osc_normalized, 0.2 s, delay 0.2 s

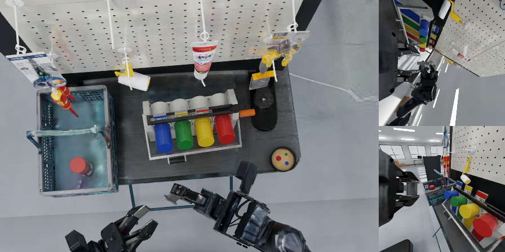R 413 23 301, 40 74 -54, -24 -49 -84, 34. L 359 106 275, 57 -78 26, -78 -42 47, 41. Camera 280 4 1603, 22 -1 -97, -4 -100 0

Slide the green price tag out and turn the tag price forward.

[-0.002, -0.003, 0.002, 0.000, 0.000, 0.000, 0.41, 0.000, 0.000, 0.000, 0.000, 0.000, 0.000, 0.26]
